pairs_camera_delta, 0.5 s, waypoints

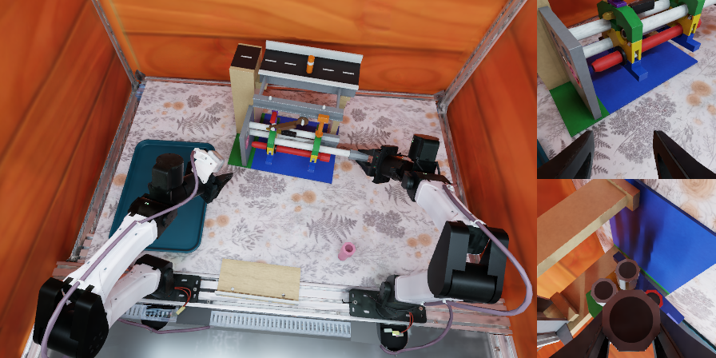R 267 -66 940, -59 -33 74, -15 94 30, 28. L -119 -20 880, 65 -34 67, 68 65 -33, 42. Camera 940, 2 -47 -88

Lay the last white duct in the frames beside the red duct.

R: position x=-12 y=-1 z=+3 rotation rx=-1.0 ry=-0.3 rz=+0.5 grip=-28 | L: position x=+0 y=+0 z=+0 rotation rx=-0.1 ry=+0.0 rz=+0.0 grip=+1
